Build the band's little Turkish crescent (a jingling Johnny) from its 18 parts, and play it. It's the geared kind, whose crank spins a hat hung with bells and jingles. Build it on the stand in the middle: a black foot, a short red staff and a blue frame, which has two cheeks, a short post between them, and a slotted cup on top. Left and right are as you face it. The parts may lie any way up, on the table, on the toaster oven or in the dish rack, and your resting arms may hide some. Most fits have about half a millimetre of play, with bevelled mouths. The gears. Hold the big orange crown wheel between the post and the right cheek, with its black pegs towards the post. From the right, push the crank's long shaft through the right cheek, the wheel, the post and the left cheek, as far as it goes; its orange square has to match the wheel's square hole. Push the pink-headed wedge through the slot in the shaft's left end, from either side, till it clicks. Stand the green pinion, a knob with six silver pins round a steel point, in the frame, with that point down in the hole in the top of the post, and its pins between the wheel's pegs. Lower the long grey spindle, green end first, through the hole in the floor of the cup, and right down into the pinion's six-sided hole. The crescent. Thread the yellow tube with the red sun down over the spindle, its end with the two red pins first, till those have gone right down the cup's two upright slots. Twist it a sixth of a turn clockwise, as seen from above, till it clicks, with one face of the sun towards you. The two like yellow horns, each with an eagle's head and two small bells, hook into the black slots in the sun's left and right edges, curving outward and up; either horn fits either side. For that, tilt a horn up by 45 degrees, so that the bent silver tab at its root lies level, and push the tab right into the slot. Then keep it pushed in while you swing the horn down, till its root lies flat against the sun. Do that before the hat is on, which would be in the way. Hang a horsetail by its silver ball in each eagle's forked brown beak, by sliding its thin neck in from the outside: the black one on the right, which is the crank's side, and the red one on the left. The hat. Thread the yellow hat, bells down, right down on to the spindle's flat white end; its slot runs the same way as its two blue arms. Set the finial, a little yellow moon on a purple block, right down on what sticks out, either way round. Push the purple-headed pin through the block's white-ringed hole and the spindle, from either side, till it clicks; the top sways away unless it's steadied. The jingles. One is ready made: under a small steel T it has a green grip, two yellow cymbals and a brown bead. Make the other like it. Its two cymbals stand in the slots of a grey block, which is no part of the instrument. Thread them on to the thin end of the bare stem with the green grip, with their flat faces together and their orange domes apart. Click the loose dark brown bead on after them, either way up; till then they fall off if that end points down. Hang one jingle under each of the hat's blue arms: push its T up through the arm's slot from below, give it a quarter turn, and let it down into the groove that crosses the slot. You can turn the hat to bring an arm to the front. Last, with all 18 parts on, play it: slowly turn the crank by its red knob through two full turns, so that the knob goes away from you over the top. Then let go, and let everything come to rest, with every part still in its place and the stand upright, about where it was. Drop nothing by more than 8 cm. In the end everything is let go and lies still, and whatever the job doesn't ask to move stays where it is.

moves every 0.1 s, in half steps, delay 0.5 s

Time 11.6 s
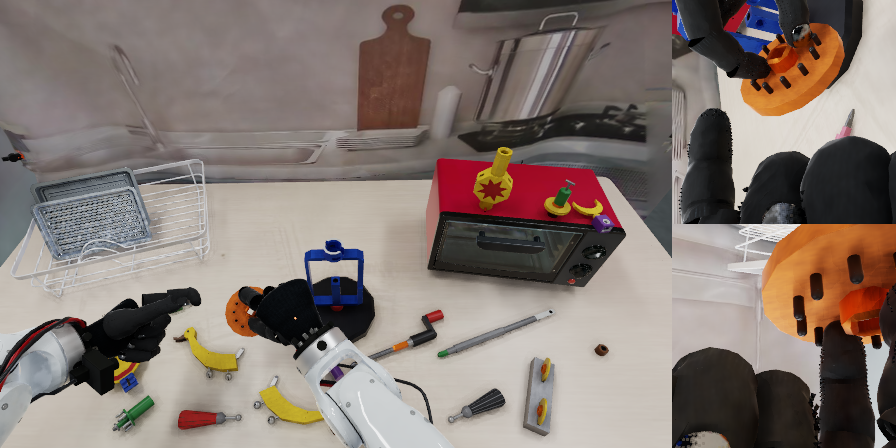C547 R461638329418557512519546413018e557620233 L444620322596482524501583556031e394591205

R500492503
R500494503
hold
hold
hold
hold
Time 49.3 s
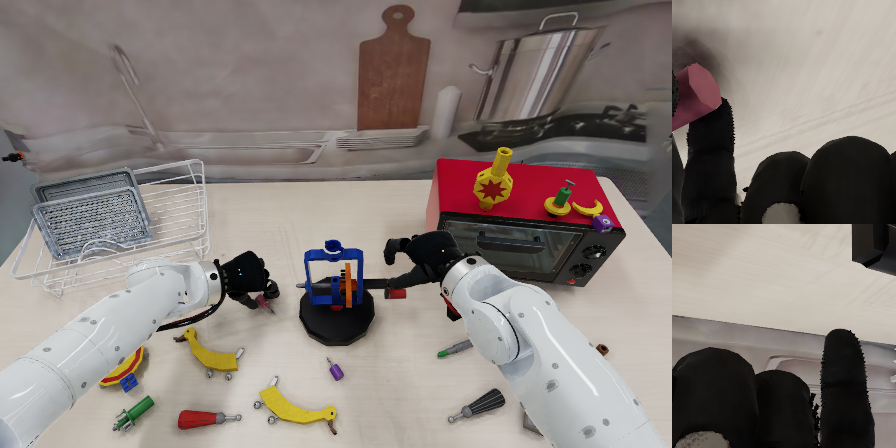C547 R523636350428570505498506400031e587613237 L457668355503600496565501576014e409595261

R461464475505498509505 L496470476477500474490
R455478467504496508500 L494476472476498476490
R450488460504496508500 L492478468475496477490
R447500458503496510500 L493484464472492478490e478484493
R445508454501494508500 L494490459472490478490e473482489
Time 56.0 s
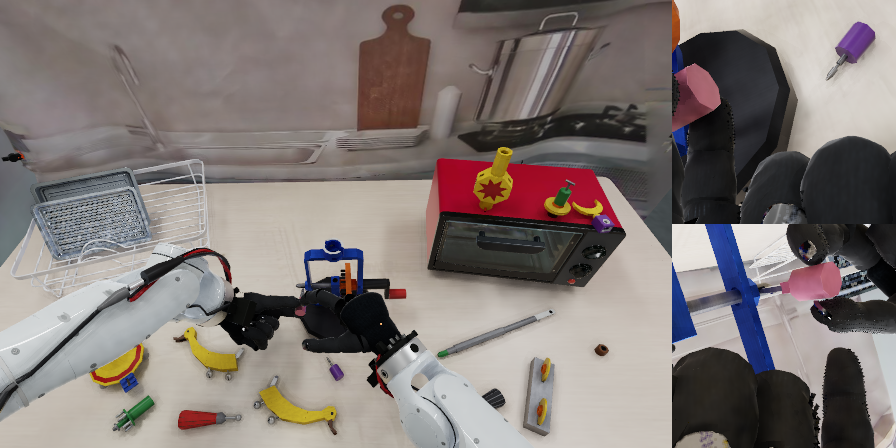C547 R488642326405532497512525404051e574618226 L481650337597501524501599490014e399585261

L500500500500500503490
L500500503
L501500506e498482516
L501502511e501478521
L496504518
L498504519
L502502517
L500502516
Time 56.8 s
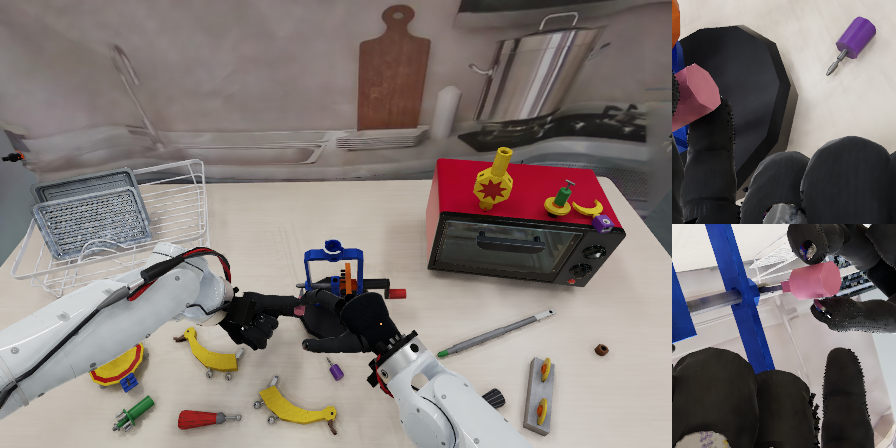C547 R488642326405532497512525404052e574618226 L482649338597501524502599490014e399584262

L500502513e502482517
L499502512e502480520
L497502513
L500502513
L501502506
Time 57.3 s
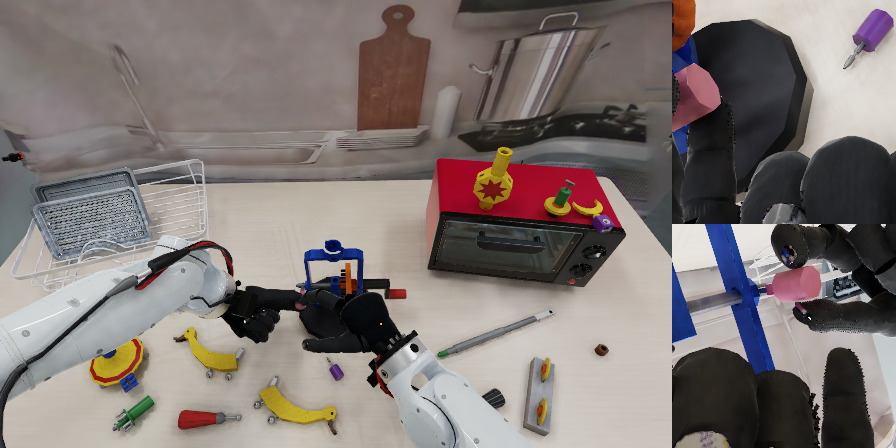C547 R488642326405532497512525404052e574618226 L481650342597502524501600490014e401581266

hold
hold
hold
hold
hold
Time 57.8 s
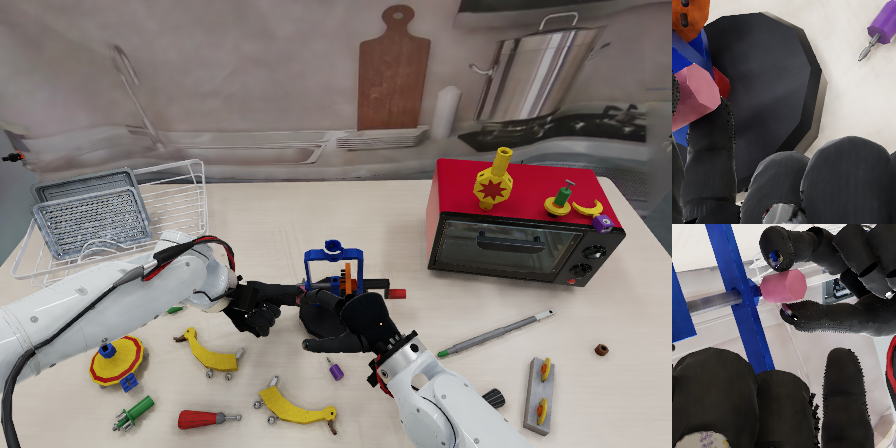C547 R488642326405532497512525404052e574618226 L481650344597502524501599490014e402579268

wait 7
L499500504
L499500507500498503490
L499500507
L498500506
L498498506
L498498506
L498498506
L498498506
L498498506
L498498506
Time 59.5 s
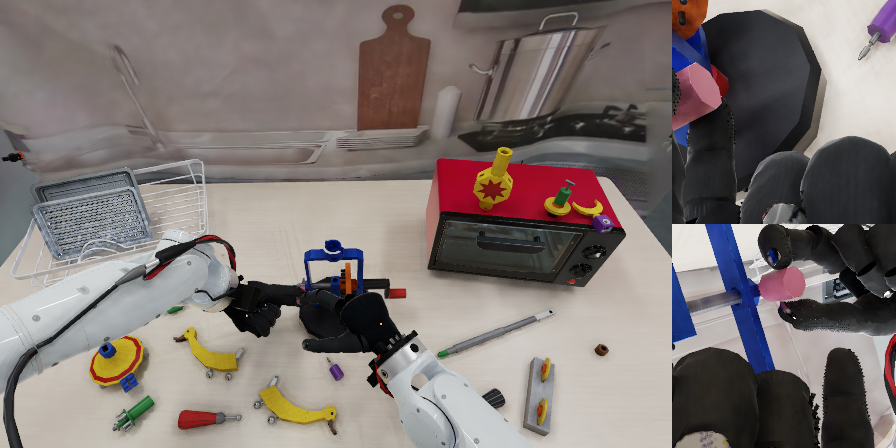C547 R488642326405532497512525404052e574618226 L481651344597503524500599489013e402580269

L498498506
L498498506
L498498506
L498498506
L498498506
L498498506502498501521
L498498506502498501521
L499498504502500501514
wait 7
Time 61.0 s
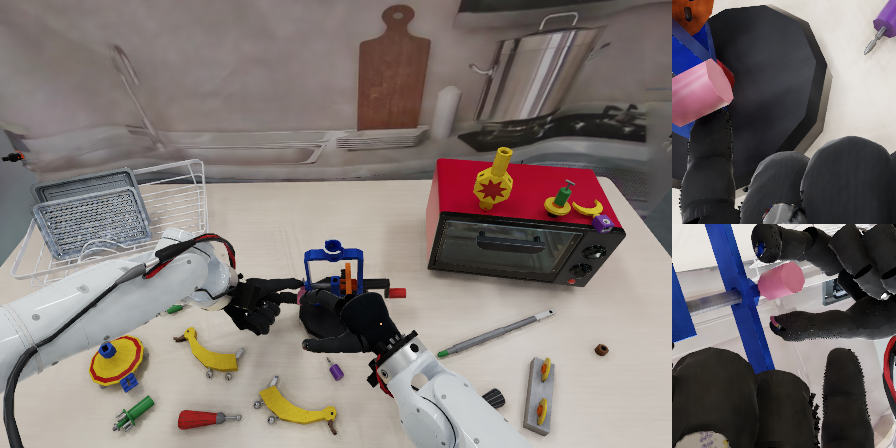C547 R488642326405532497512525404052e574618226 L481650345597503524499600490029e401579268

hold
L475500493
L449498488
L431504478505498504500
L434506471509500507500
L454508471507502508500
L460512466513502513500
L456518455521502519500
L471516462512502514500e474480472
L475512460512504514500e477480474
L461510459520506523500
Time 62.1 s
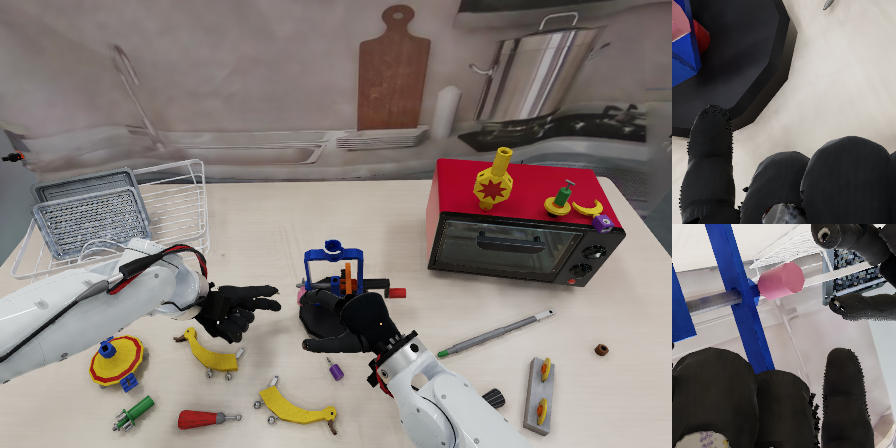C547 R488642326405532497512525404052e574618226 L468651340597505524496600494029e394576262

L451518446520504529500
L459516445519506528500
L458512447519506528505
L457510451518506529505
L458512449515506530500
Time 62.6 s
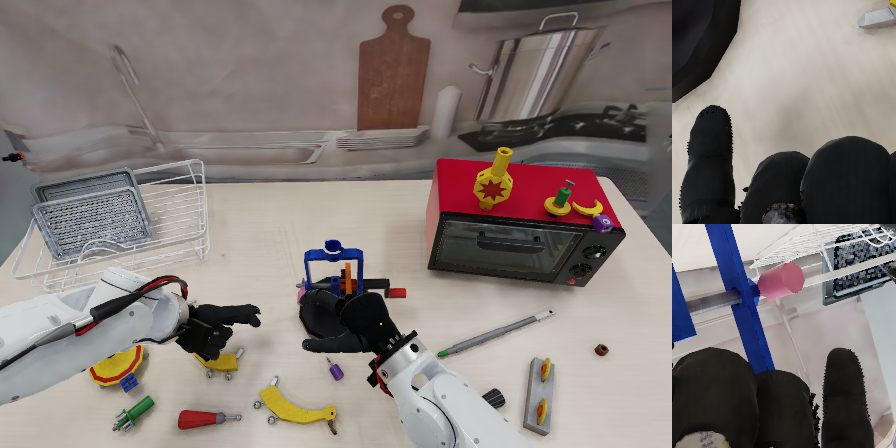C547 R488642326405532497512525404052e574618226 L457654331595519524478597512029e387571253

L460510451515506530500
L459510452515506530500
L460510453515506530500
L460512453515506530500
L462512452515506530500
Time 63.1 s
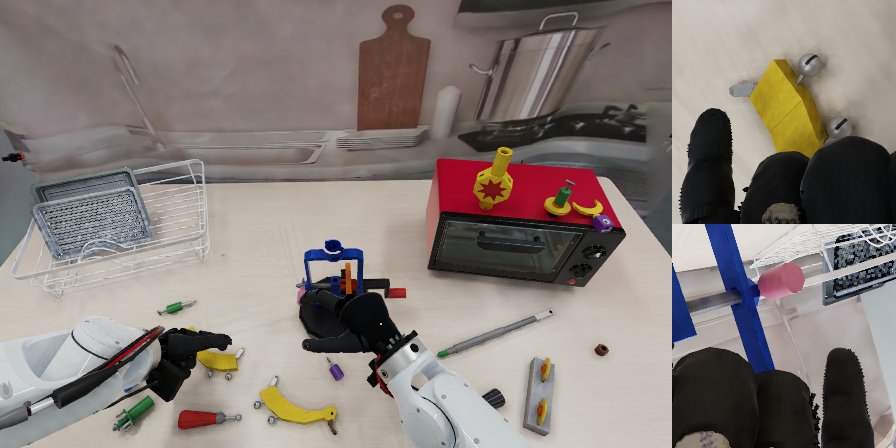C547 R488642326405532497512525404052e574618226 L446656321589538525456585529032e381566244

L462510452515506530500
L460510453515506530500
L460510453514506531505
L460508453512504533505
L459506455511504531500
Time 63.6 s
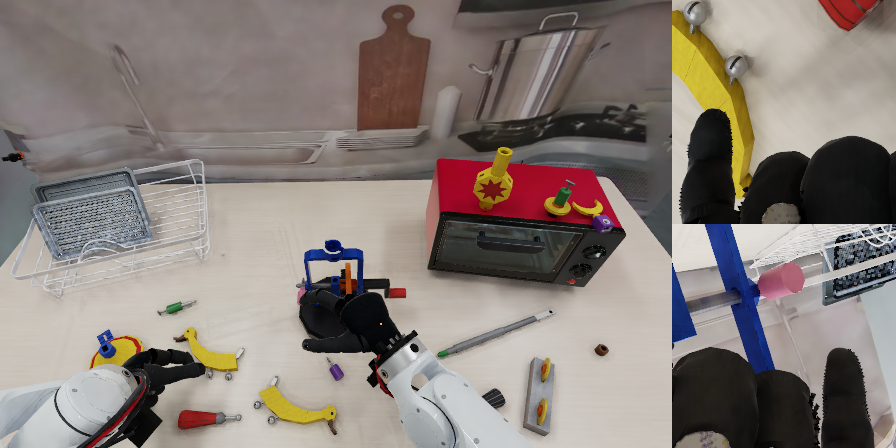C547 R488642326405532497512525404052e574618226 L434658310575560528435561545033e379562237

L459506455511506531500
L459504458509506530500
L463506463507504526500
L470504471507504521500
L484504482501502511500
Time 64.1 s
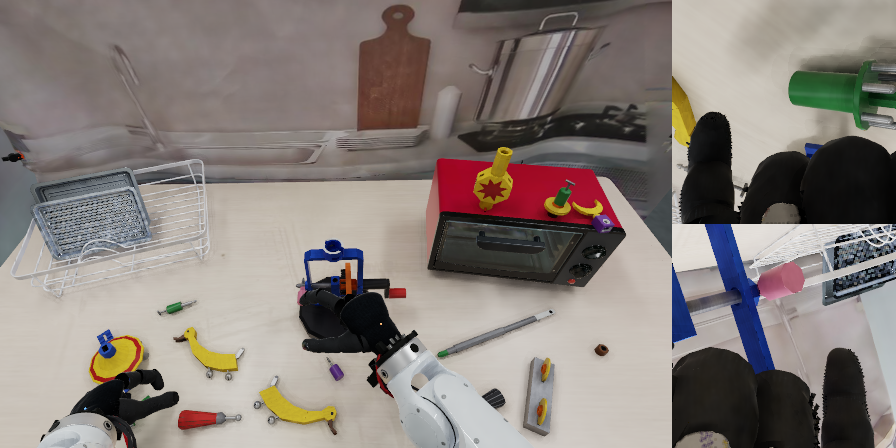C547 R488642326405532497512525404052e574618226 L425659301559573535424535555036e378562233

L487504484501502508500
L483500486504502511500
L482502484501502511500e500504484
L486502486501502508500e500504484
L484500488502500507500
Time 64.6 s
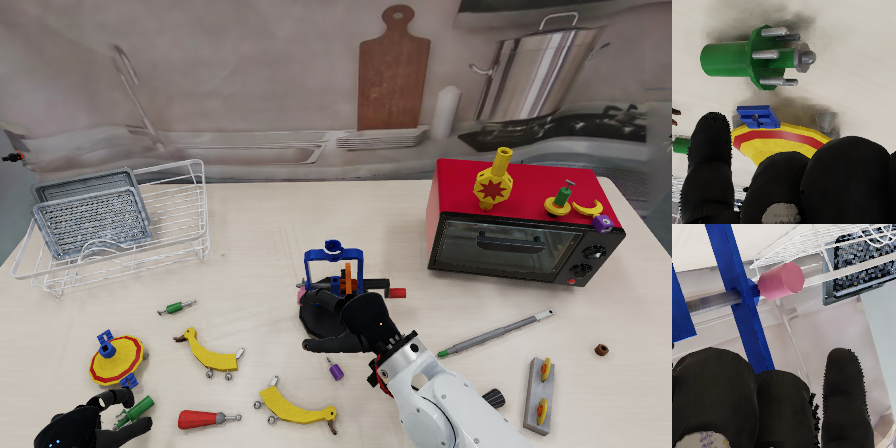C547 R488642326405532497512525404052e574618226 L416660293542582539421512560036e378562231

L485500490503500510500
L485500490503502510500
L490502490501502506500
L493504492
L495502496
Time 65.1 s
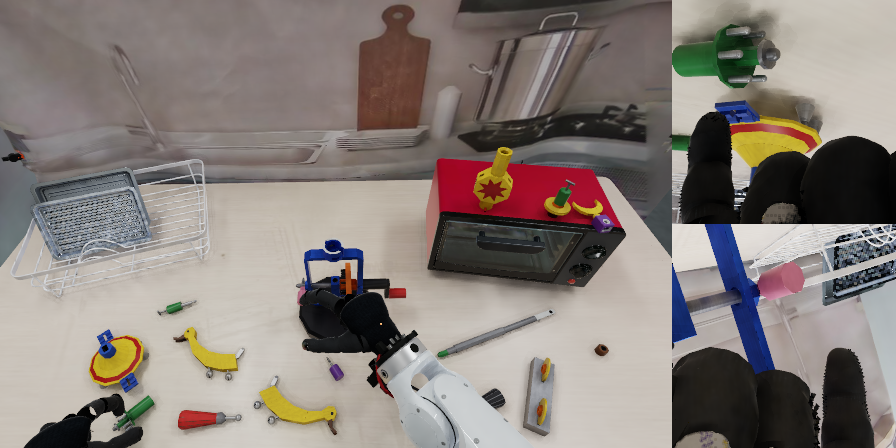C547 R488642326405532497512525404052e574618226 L413659291537584540422505562036e378563229

hold
hold
hold
L481512511502500497500
L468522521505500494500
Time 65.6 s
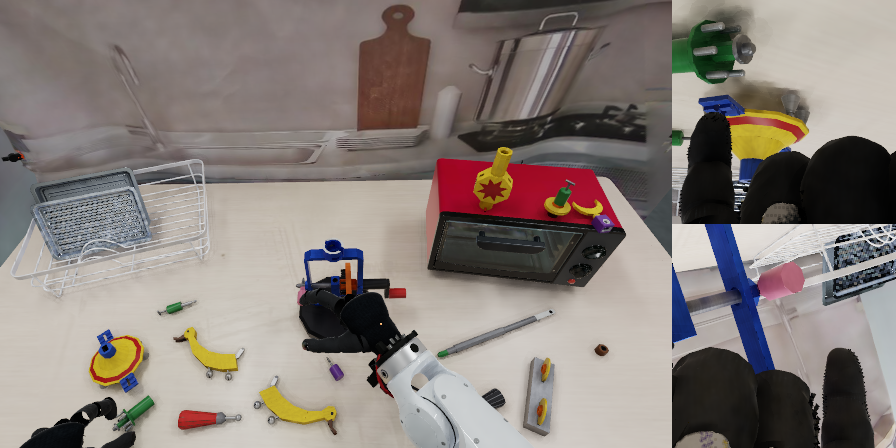C547 R488642326405532497512525404052e574618226 L411659289533585541422500563036e378563228

L464522523505498497500
L482522516
L496522515504500498500
L503520512
L501518508
L501512506
L502510504e503512490
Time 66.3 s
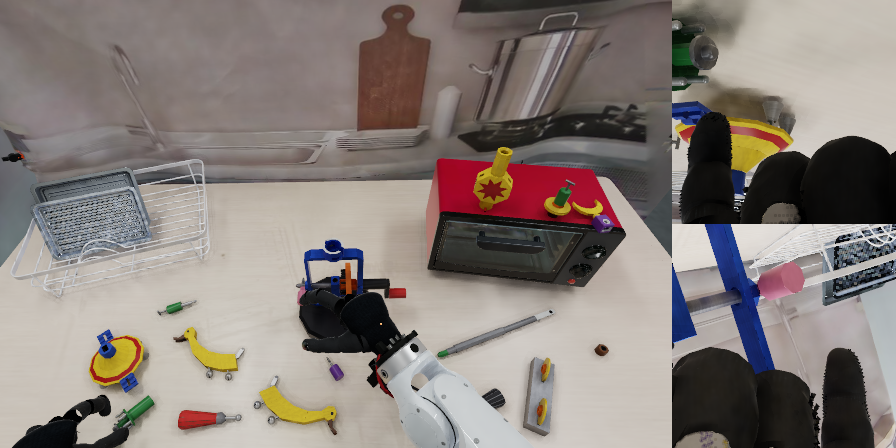C547 R488642326405532497512525404052e574618226 L406663292535583543422501562036e378564229

L503512505e504516488
L503514505
L503514505
L502508504500500500463
L502502501500500500463
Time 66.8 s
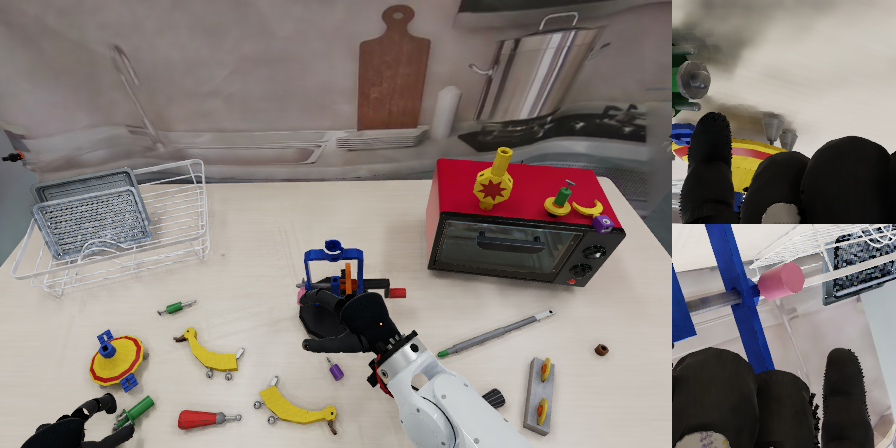C547 R488642326405532497512525404052e574618226 L406668294536582544422500563036e379568230

L502500501500500500481
L502500501500500500482
L502500501500500500482
hold
hold
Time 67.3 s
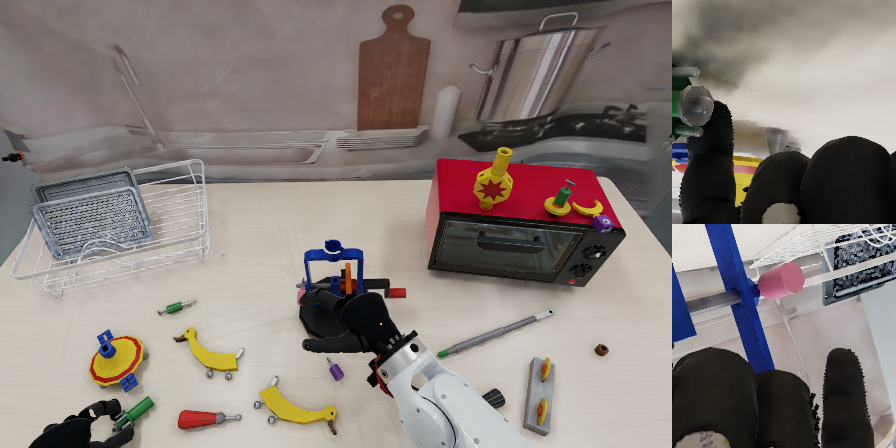C547 R488642326405532497512525404052e575618226 L406670295536582544422501562022e380570229

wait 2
R512490494488496503500 L502476501
R526482487473494505500 L502452501
R534476486471494505500 L510434503501504498490
R531476486472492506500 L523430506502510497490
R522484492485496503500 L519452505501508498490
R523486493485496503500 L533466503501516498490
R526484487476494504500 L553466504504526498490
R523486493483496502500 L542474502503520500490
R522484492483496502500 L543476501501520498490
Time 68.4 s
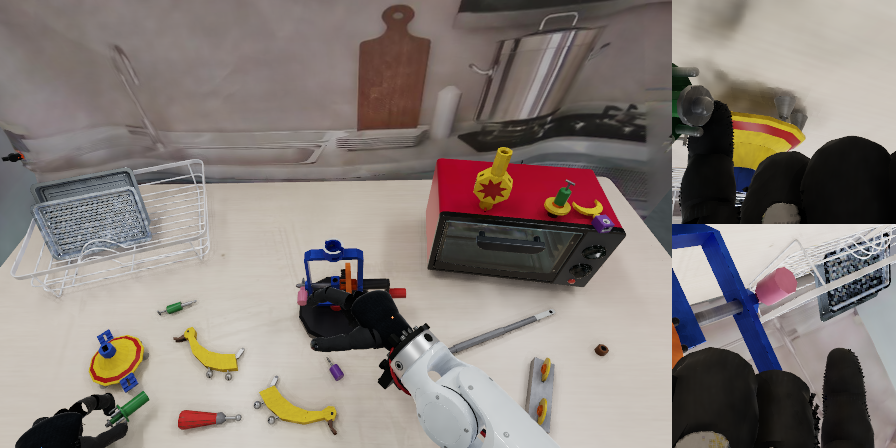C547 R493638323404525485516505401052e579617224 L408659295538582543424501565022e378564228

R526484487476494504500 L554470502501526498490
R523486493482496504500 L543476501501520498490
R523486493482496504496 L544476502501520498490
R527484488476494504500 L556472503504526498490
R523486493483496502500 L543474503504520498490
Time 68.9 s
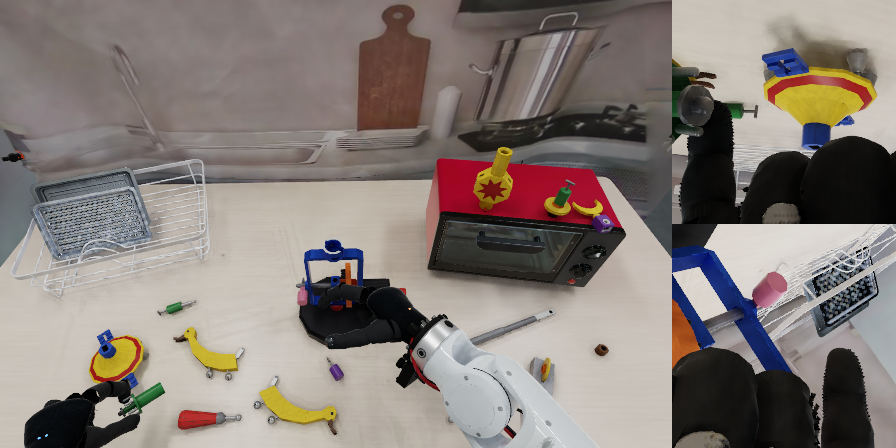C547 R497635321404520478520491402052e583615223 L418652296545581538435500576022e377558226

R522486495483496502500 L543476501501520498490
R524482489476494504500 L556470503501528498490
R524484496483496502500 L545474505502522497490
R522484495483496502500 L543472506504520498490
R526482490476494504500 L556470503504526498490
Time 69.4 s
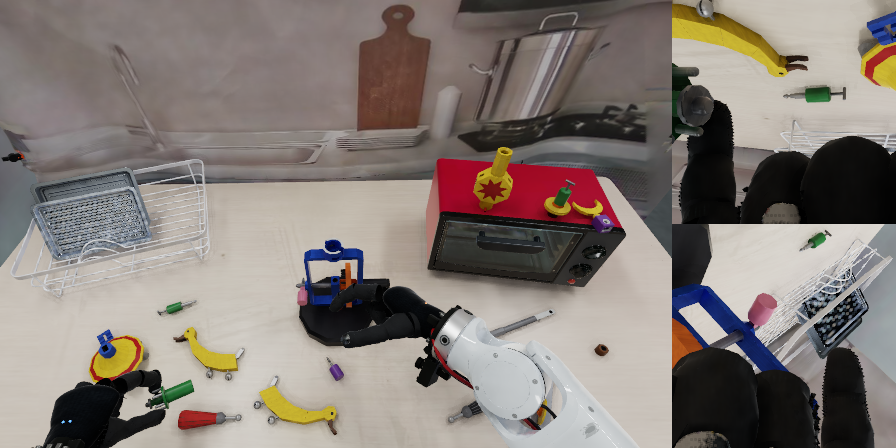C547 R503631318405510470526472408050e588613223 L432645296553580528454499589021e376554225

R522484495483494502500 L546472506504520498490
R524484496483496502500 L543472506503520500490
R526482490476494504500 L556468506503528500490
R522486495483496502500 L545472508502522497490
R524486496483496502500 L545472508502520497490
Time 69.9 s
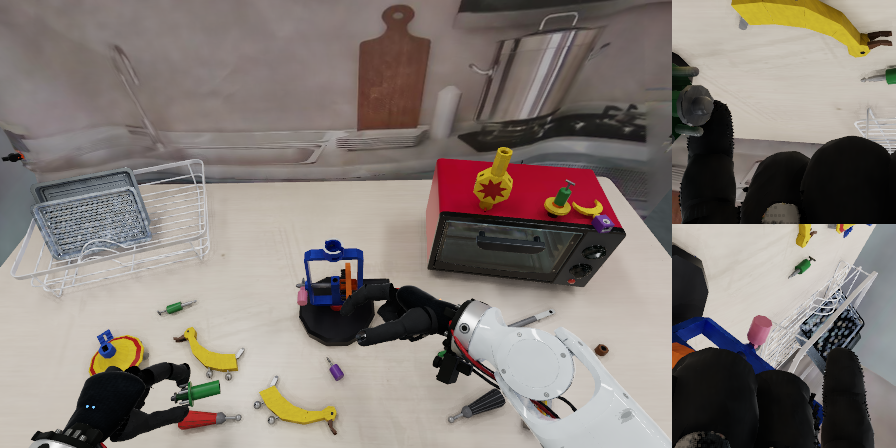C547 R508628315406500465532457415050e592611224 L444640296559579518473498596021e376552225

R526482490476494504500 L558468505504528498490
R524486496483496502500 L549470506505522497490
R524486496482496504495 L546472506504520498490
R526484490476494504495 L558468505503528500490
R524488496483496502500 L548470507504522498490
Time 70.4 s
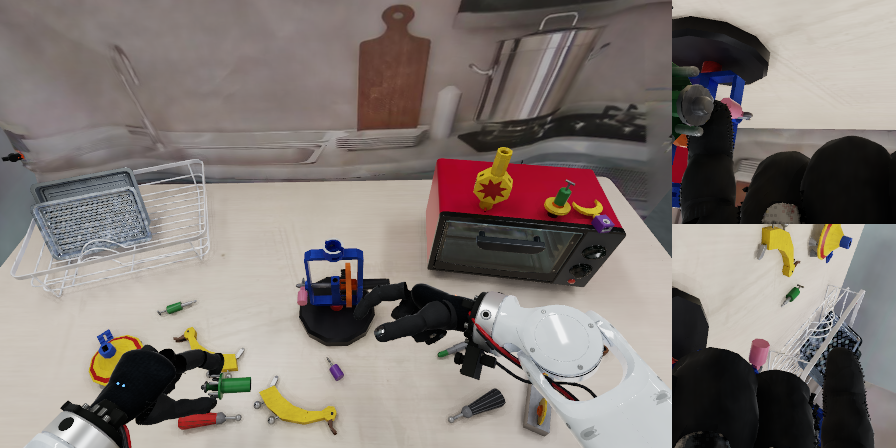C547 R513623312409489460538443428050e596608226 L457634297562578505495497600021e376552226

R522486495482496504500 L547470509505522497490
R526482490476494504500 L559470503502528497490
R522486495482496501500 L545472508504520498490
R524486496480496502500 L545472508504520498490e506528512
R526482490475494506500 L558470505503528500490e509538520
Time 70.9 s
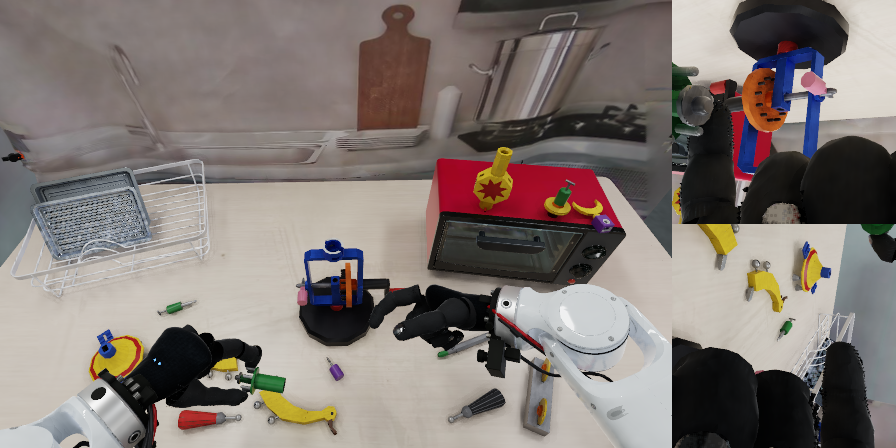C547 R518620310411479459543432440044e599606228 L469627298563577494516495599021e376554228

R524488496483496502500 L545472508504522498490
R522488495483496502500 L544472509504522498490
R526482490476494504500 L556470506504526498490
R522486495482496504500 L547472509504520498490
R522486495482496504500 L545474508504522498490
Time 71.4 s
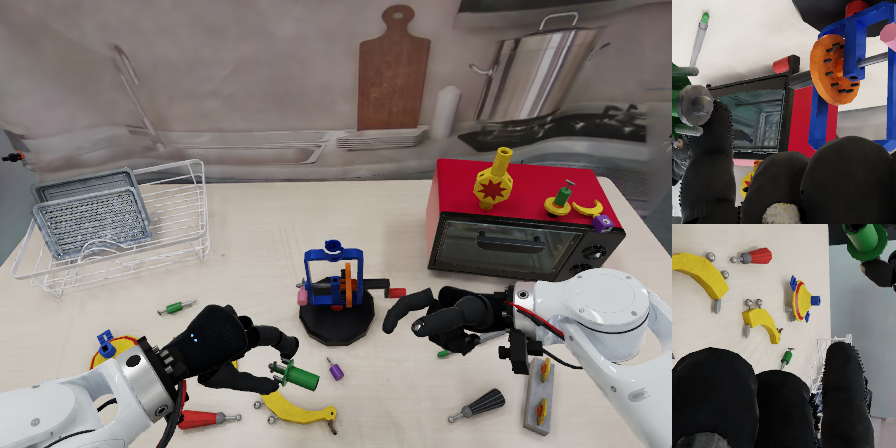C547 R524615307415466460550423459044e602604230 L484620298561577480539493592021e378560233

R526482490476494504500 L555470508504528498490
R522488495482496504500 L545472508504520498490
R521488493480496502500 L544474509504520498490
R524484489475494503500 L555472505503528500490
R519486492482494504500 L545472508504522498490
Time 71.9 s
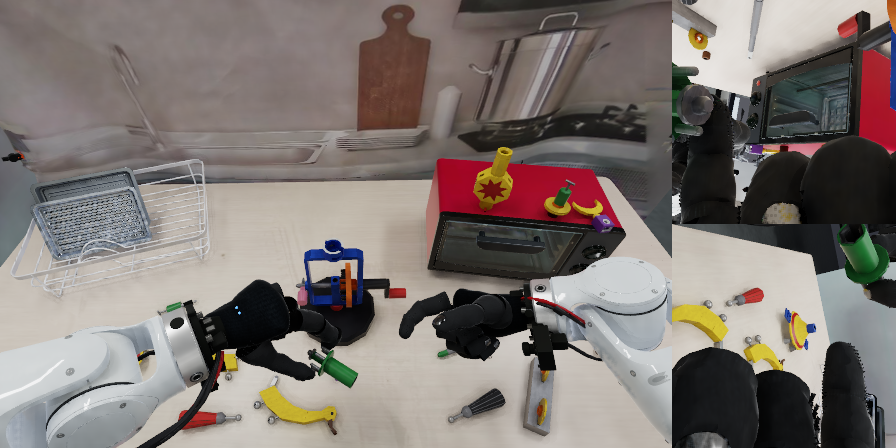C547 R529612305418456463554420475044e604601232 L496614298557576470557490582021e382568242

R519488492482494504495 L544474509504520498490
R520486491479494504495e525470507 L546476506503522500490
R522488492480496502500e528466507 L546474506504522498490
R512500494488498499500 L523486506503512500490
R508498493492498501500 L519490505502508501490
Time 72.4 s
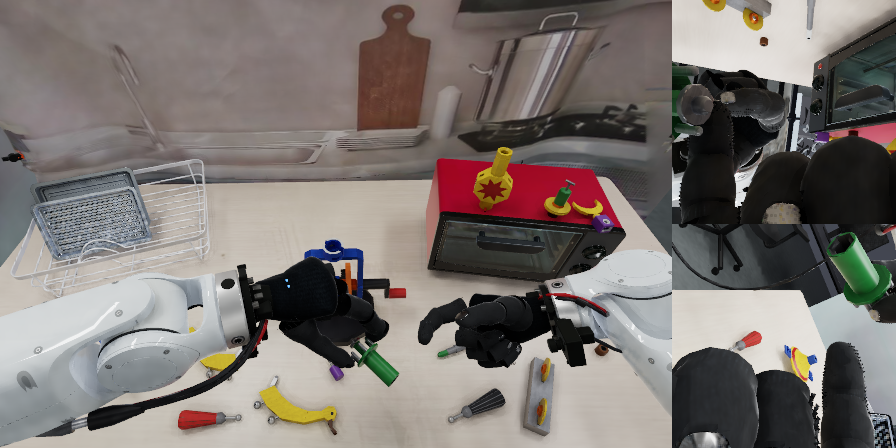C547 R534608303421448468557418492044e607598234 L508608299551576460572488569021e388575253

R509494495490498503500 L522492502502510501490
R511494496490498503500e518476506 L524488501501512498490
R508494496492498501500e519472508 L518492504500510500490
R508500496494496498500 L513494503502506501490
R505498497494498501500 L512494501502506501490
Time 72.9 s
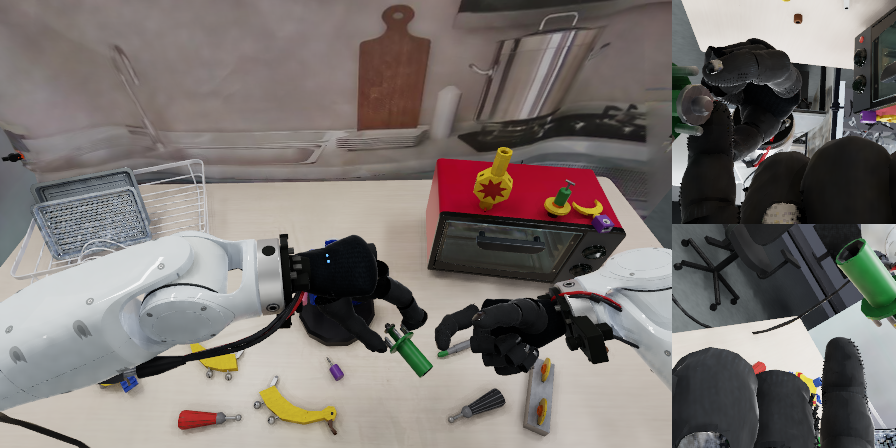C547 R538606301424441473560420505039e611594235 L518603300545577455581486557021e396578263

R505498497494498501500 L513494500500506500490
R505498497494498501500e513480506 L512494501501506498490e515508510
R507498498493498499500e515476507 L510496500500506500490
R506502499 L506498502
hold
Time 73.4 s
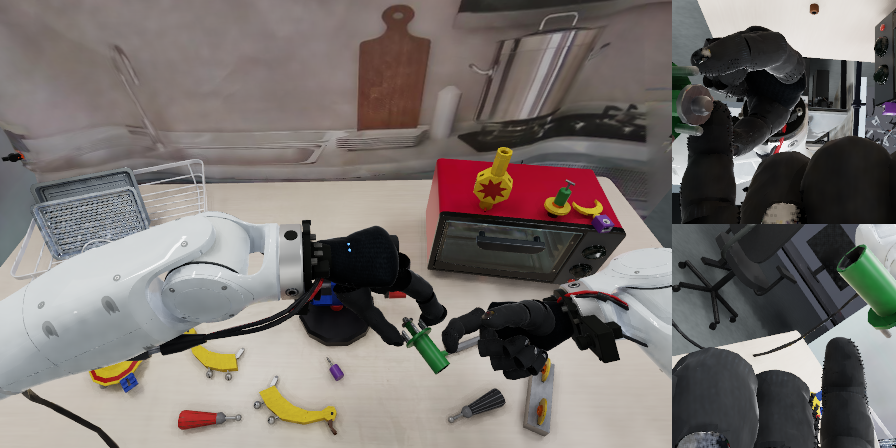C547 R540604300425438476561422512039e614590236 L523600301542577452585485550021e400578268

hold
hold
hold
hold
hold
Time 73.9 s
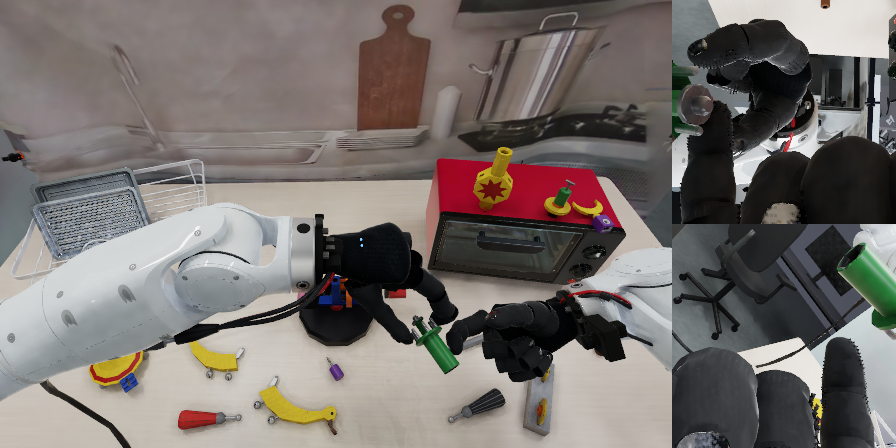C547 R541604299426437478561422516039e616587237 L525599301540577450587485547021e403579270

R480500487498498493500
R463500476498498486500
R460500473498496486500
R474498482499496492500
R480496487
R480492490
R481490492e506488502
R485492496501500498500e508488503
R491498495
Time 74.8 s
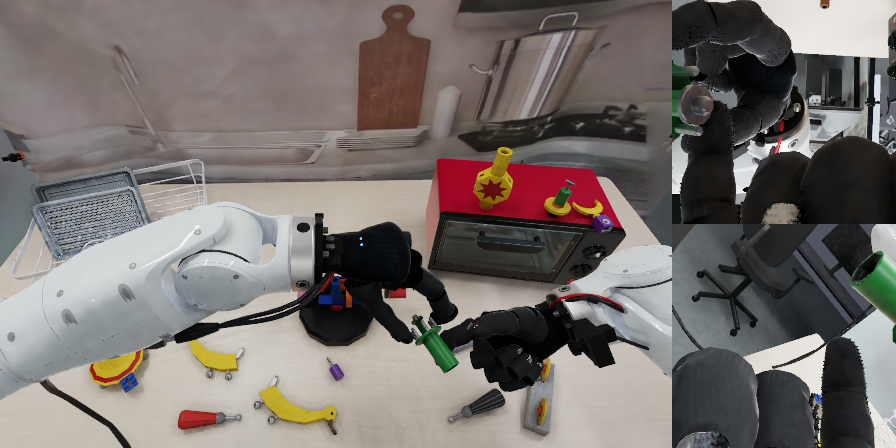C547 R536603296421443478554418519039e616586236 L525599301540577450587485546021e403579270

R487492494
R482488494
R488490496
R494496498
hold
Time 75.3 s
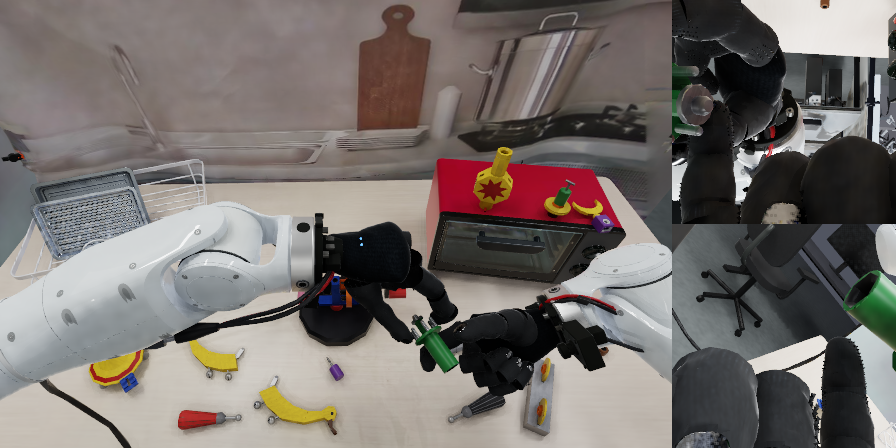C547 R531602294420444477553417519039e617584236 L525599301540577450587485546021e403579270

hold
hold
hold
R500500500500500500462
R500500500500500500462
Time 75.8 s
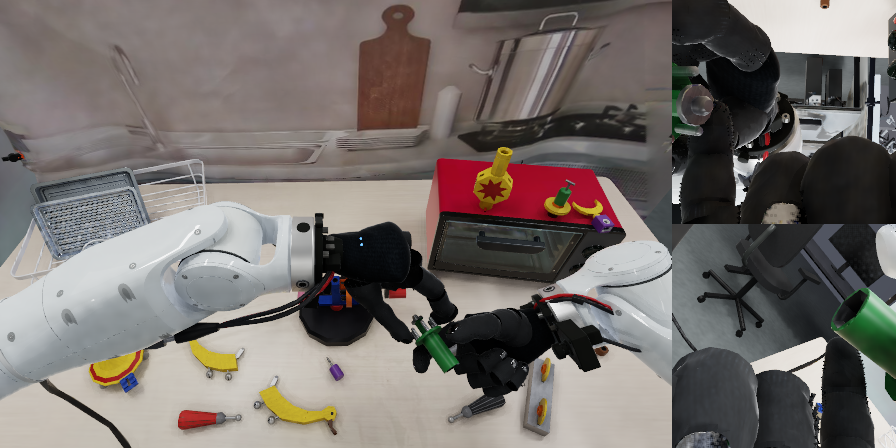C547 R529600293420444477553417519039e617584236 L525599301540577450587485546021e403579270

R500500500500500500487
R500500500500500500487
R500500500500500500487
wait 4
L500500500500500500517
L500500500500500500517
L500500500500500500514
hold
hold
hold
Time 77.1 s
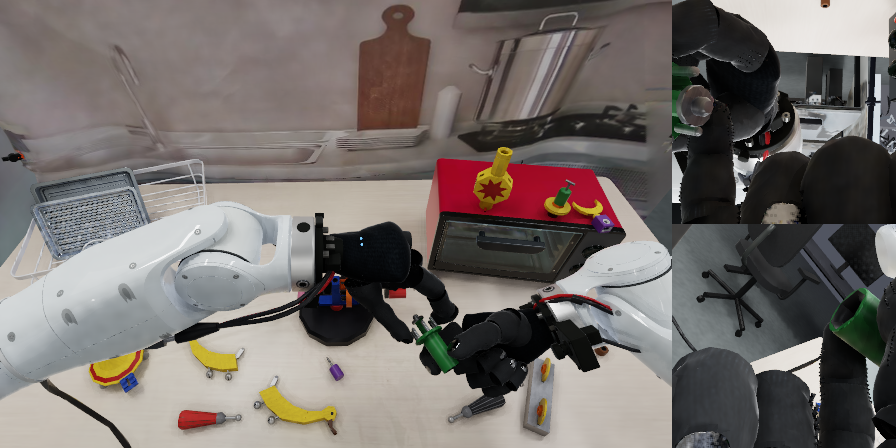C547 R529600293420444477553417519016e617585236 L525599301540577450587485546021e403579270

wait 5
R499496502489508504490 L490480513
R499492502478516508490 L479460527
R498494503474518510490 L467462542505496497500
R496496505474518510490 L461476546508494496500
R493502509474518510490e504496482 L457508538508490493500
R492506514474518510490e503494490 L457532532509486492500
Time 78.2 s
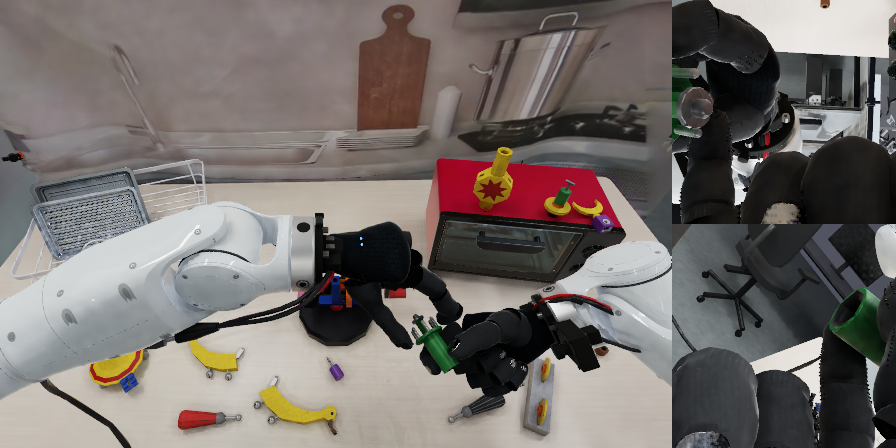C547 R529600293420443479553418520016e617585236 L525599301540577450588485546033e403579270

R489516517473516509490 L458548518506486492500
R487518520473514509490 L460544512507488491500
R486520527471516508490e492514501 L460538502508488493505
R485522532471516508490e495508506 L461536495507488495505
R482528532472514506490 L466530486507490495500
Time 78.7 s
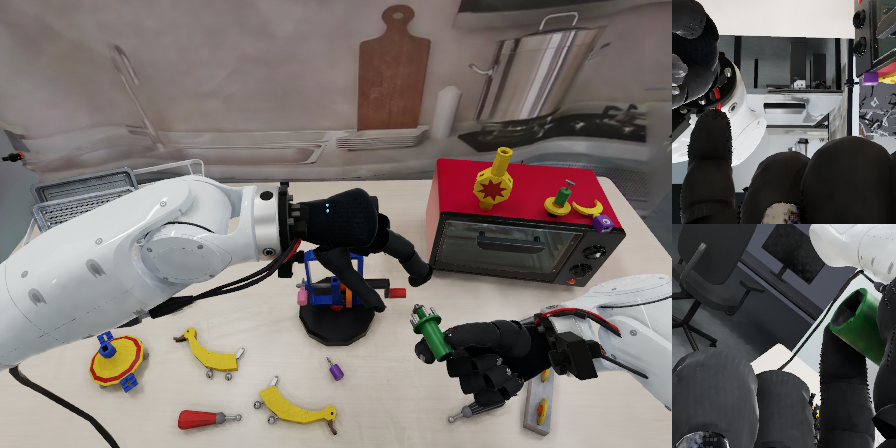C547 R527598296426433509566430528016e617586230 L515596310547578457583477550033e398576266

R481526534473516509490 L466528481505490494500
R480524532473516509490e491512508 L472526478505492494500
R479524529471516508490e497502513 L473528476505492497500
R479526527472514503490 L477528474505490497505
R477522525472514506490 L480530474505490497505
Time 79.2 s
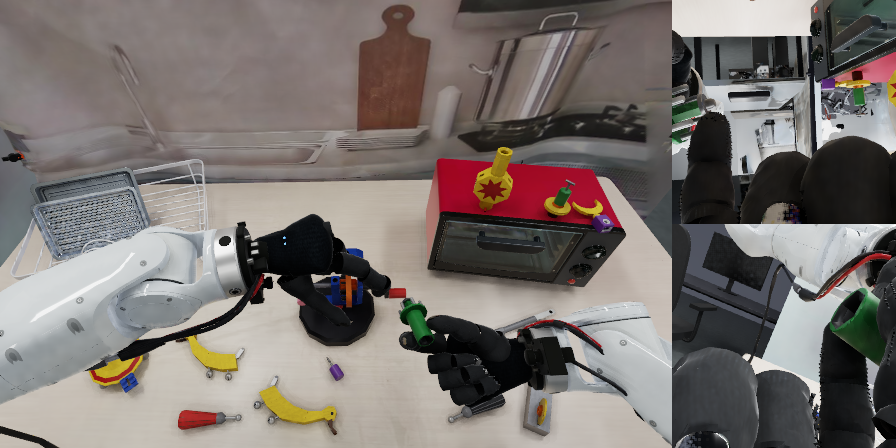C547 R524603303434434536575444534016e615590229 L505605311555577469576468556037e391578255

R477516525473516509490 L483532474505492497500
R475516521471516508490e501496511 L483534479507492495500
R475514516472516506490e506492512 L484538482507492495500
R474514513473514505490 L483542486507490495500
R473512515474514507490 L480546490507488495500
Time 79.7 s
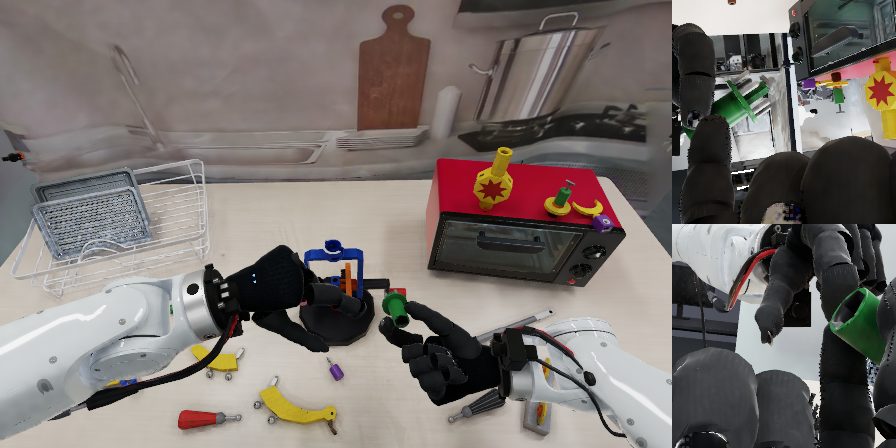C547 R518608312446442562584459535016e612594230 L499611306561576479569461560040e386577246

R473510515473514509490 L479548488507490495500
R474512517473516509490 L474548487507490495505
R474514517473516509490 L472548490505490494505
R472518519473514509490 L471548488505490494500
R471518520473514509490 L471546488507490495500e506518477
